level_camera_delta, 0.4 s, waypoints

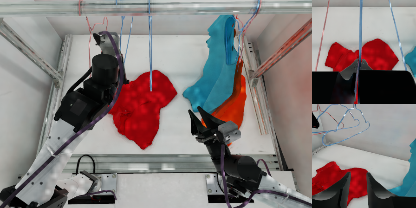R 137 553 177, -40 -21 89, 91 1 41, 28. L -113 524 326, 7 42 90, 100 -6 -5, 4. Camera 900, 1 94 35, 100 -1 0

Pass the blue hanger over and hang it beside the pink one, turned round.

R500500500500500500499 L491513491500492500496
